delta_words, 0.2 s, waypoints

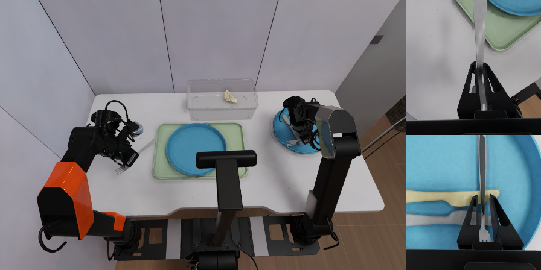R 438 818 523, 51 84 16, 28 1 -96, 16. L -243 705 375, 23 93 30, 78 1 -62, 8. Camera 843, -1 84 55, 100 1 0

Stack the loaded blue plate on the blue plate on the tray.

R right 2 up 15 near 5 tipleft 1 open 1 L close 8
